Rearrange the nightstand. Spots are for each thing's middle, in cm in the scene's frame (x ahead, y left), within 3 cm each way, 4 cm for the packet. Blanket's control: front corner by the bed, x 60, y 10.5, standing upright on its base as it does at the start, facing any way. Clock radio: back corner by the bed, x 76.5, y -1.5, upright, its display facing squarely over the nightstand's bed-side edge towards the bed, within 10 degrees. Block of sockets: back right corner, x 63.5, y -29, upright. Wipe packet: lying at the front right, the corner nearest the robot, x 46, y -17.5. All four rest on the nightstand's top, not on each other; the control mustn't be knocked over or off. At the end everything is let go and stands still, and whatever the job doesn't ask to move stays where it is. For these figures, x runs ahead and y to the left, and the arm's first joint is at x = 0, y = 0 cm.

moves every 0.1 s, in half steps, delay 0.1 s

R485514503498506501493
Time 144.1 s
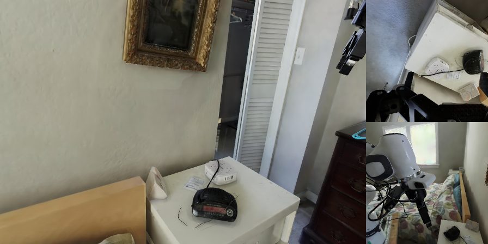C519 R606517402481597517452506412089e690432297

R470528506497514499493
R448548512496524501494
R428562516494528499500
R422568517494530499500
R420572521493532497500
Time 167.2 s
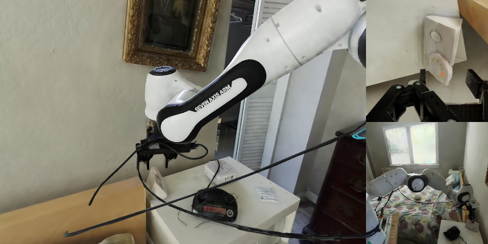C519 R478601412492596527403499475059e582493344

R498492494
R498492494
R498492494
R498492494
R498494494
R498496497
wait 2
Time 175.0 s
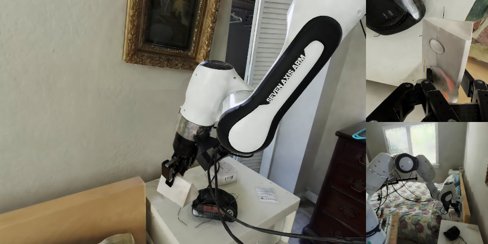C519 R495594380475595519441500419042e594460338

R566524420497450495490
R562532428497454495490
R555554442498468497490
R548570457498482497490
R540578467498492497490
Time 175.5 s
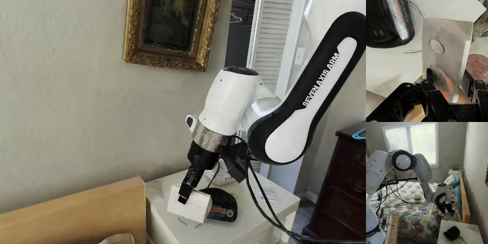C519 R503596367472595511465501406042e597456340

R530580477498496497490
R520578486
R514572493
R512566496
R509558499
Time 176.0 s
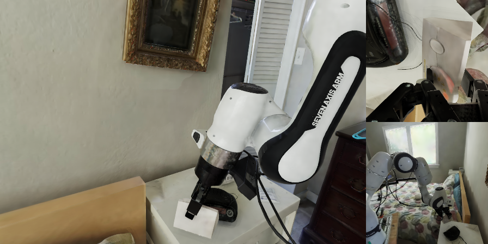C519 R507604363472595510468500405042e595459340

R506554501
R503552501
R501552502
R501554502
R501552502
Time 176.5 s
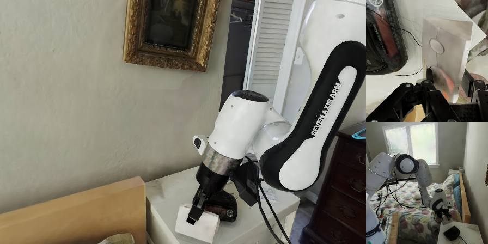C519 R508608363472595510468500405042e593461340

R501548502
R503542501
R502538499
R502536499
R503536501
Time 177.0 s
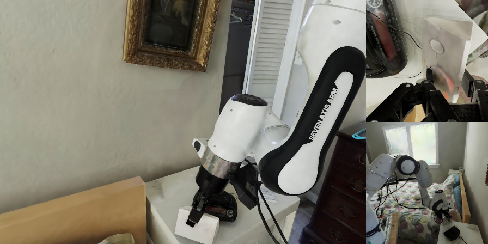C519 R507609363472595510468500405042e592463340

R503536501
R503536501
R503536501
R504536499
R503534501
R500524500
R498514501
R498510501
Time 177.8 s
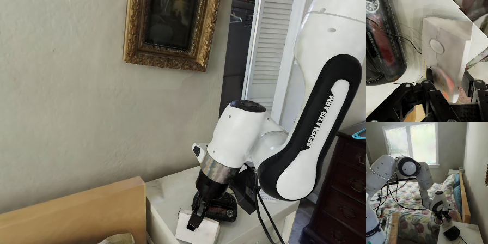C519 R508613363473596509468500405042e591465340

R500508500
R502508499
R502508499
R502508499
R502508499
R503508501
R502508499
R500506500
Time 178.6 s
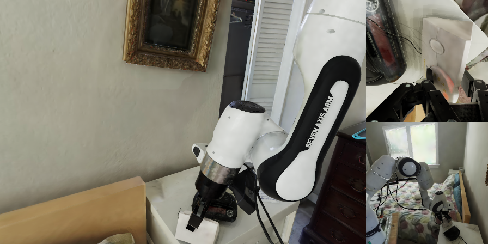C519 R508613363473596510468500405042e591465340

R500504500
hold
hold
R500502500500500500522
R500502500500500500522
R500502500500502500522
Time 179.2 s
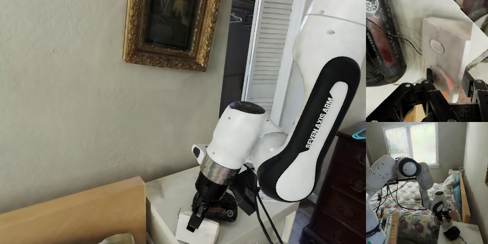C519 R508614363473596510468501405046e591466340

R500502500500502500515
R500502500500502500505
hold
hold
hold
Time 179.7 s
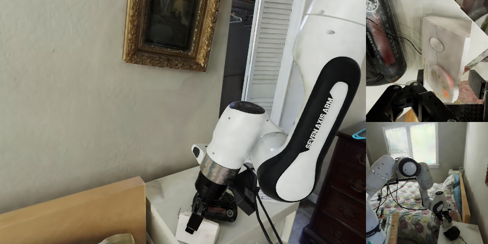C519 R508614363473596510468501405064e591466340

hold
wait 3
R508480497498498497500
R515458494498496494500
R536424492496492488500
R558394492495488482500
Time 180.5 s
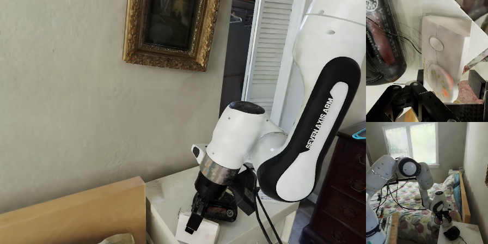C519 R507613363473596510468501405064e592464340

R585404507492486478488
R608426523494484477488
R618454530495484479491
R620482533494484480500
R615496530492484481500
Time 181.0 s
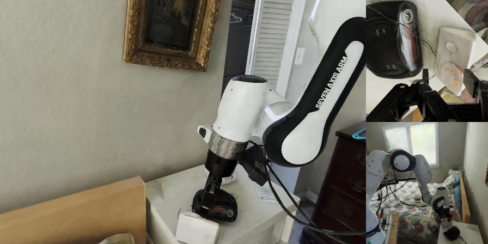C519 R518602368482598507473502404052e601454345

R610502529492484481500
R605502529493484483500
R604498530493484483500
R596496526494484485500
R576488515495488486500
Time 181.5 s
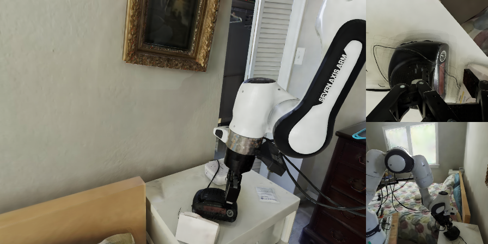C519 R535607378491599504478502402052e607453352

R567486509495488489500
R560484502495488489500
R557484502495488489500
R553484502496490491500
R549484500496490491500
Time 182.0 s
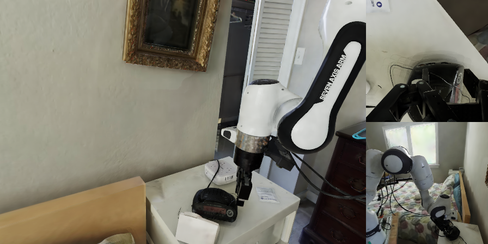C519 R544608383496600502482502402052e610453355

R545484498495490493500
R541482496495492493500
R539482497495492493500
R539482497495492493500
R537482497495492493500
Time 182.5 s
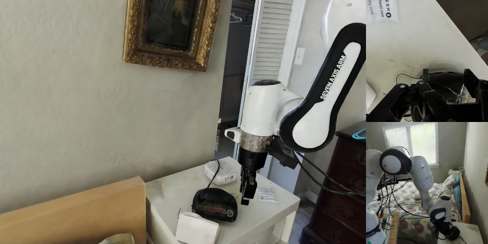C519 R548609385498600502483501401052e611453357

R531480493495492493500
R528480491497492495500
R523480487497492495500
R523478487497492495500
R523478487497494495500
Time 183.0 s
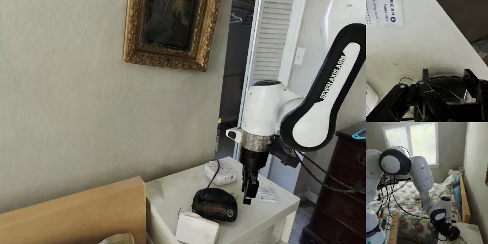C519 R549610386498600502484501401052e611452357

R521478485497494495500
R521478485497494495500
R521478485497494495500
R521478485497494495500
R520478486497494495500
R516480489498494497500
R513484494
R511490495
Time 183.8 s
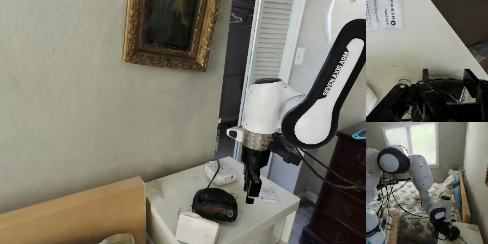C519 R551608385500600501486501401052e612451357

R508494494
R508496494
R507496495
R507496495
R505496497
R505496497
R505496497
R505496497
R505496497
R505496497
R503496498
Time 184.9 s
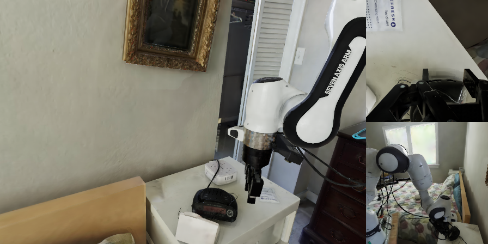C519 R552608384501600501487501401052e613450356

R503496498
hold
hold
hold
hold
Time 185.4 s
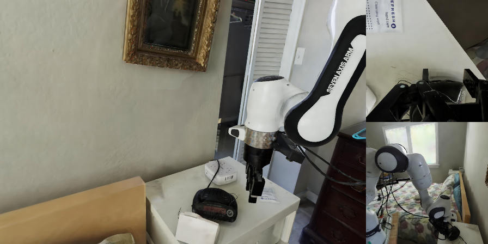C519 R552607384501600500487501401052e614450357

hold
R497526499
R499550498498504501500
R499572498
R496592501
R487590506
R481584511
R466564514504504502500
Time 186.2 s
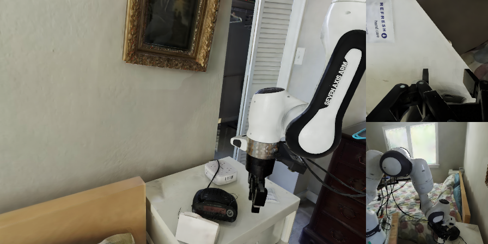C519 R555615382502600498486498401052e611455359

R454548517505502504500
R445532519507504503500
R443524520507504503500
R440522512506514501500
R440524508504522499500
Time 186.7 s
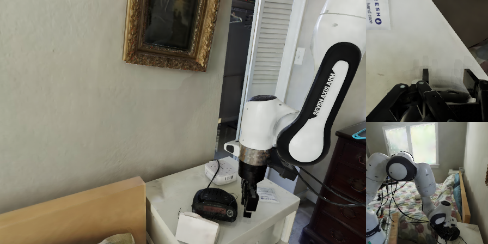C519 R549619383500600499487499401052e607460360

R429524503503534498500
R418526501502540499500
R410526504502544499500
R405526507504546499500
R404528516504546499500
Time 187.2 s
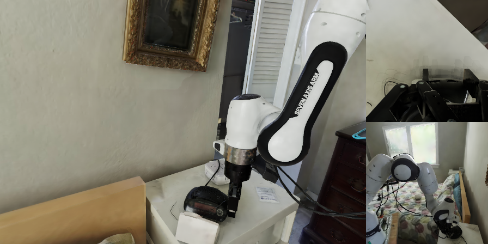C519 R538619382500600498468498405052e602462357

R403528518504546499500
R405530524503546498500
R406530529503548498500
R405530534504548499500
R404532537506548498500
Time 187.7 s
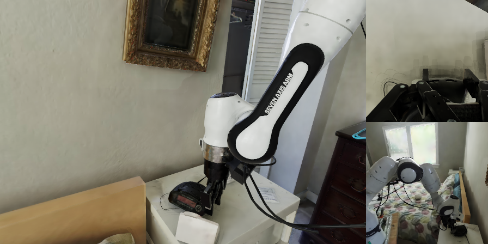C519 R523618383500600497443498418052e596468354

R411532540506544498500
R418532540506540498500
R429532537506534498500
R439532535506528498500
R448532531506524498500
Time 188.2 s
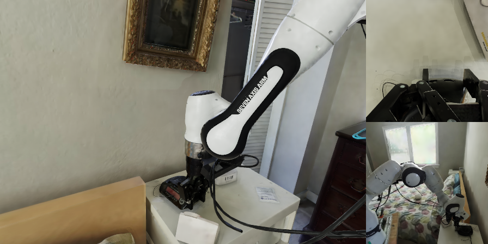C519 R511619388500600497426498433052e592475353

R453530527504522499500
R459528526504520499500
R466526521506516498500
R469526522506514498500
R469526519506514498500
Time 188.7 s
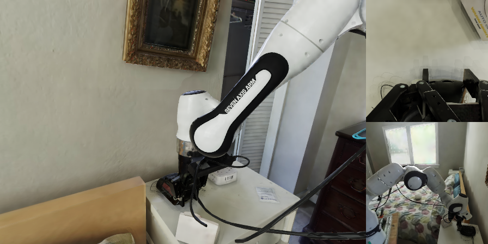C519 R506619391500600497419498441052e590480353

R469526519506516498500
R471526518506514498500
R477526516506510498500
R482526513507506500500
R485526510507506500500
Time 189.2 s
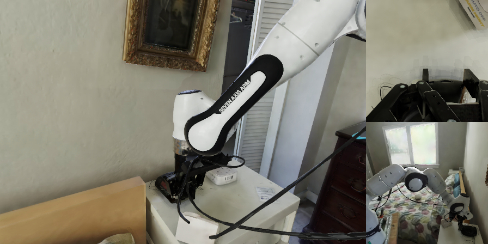C519 R503619392500600497416498445052e589483353

R487524509506506498500
R487524509506506498500
R487524509506504498500
R487524509506504498500
R487524509507504500500
R487524509507504500500
R487524509507504500500
R487524509507504500500
R487524509507504500500
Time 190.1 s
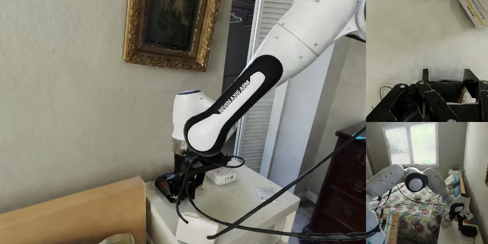C519 R503619392500600497416499446052e589483353

R488524508504504499500
R490520507
R492512506
R493504507
R495498506
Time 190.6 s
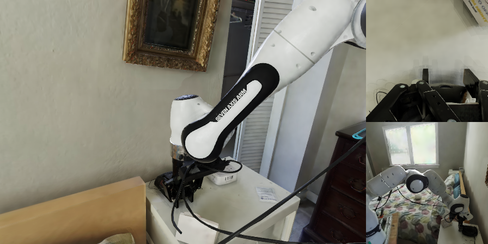C519 R502623393501600499415500447052e587486351

R496496505
R497496502
R497498502
R498498501
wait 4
R506484488
R515472475501502502500
R518454470501516502500
R522436468500528500500
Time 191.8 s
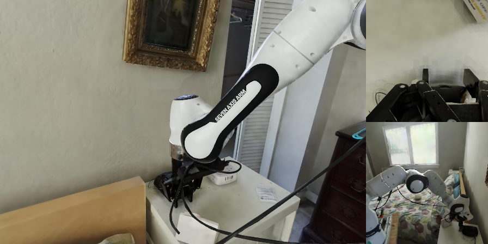C519 R501622393500600500415500448052e587486351

R528420473499540498500
R532412480499546498500
R543420492499550498500
R552430498499550496500
R562450513497550495500
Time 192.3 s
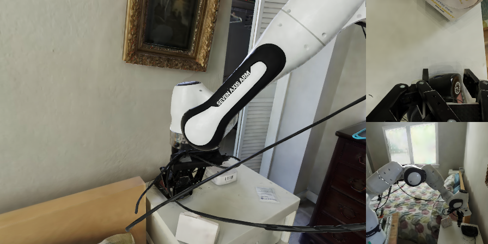C519 R501612392498600501404498472052e588478347

R568464521497552495500
R572478530497552495500
R574486536497552495500
R571490539495552496500
R569490540496552498500
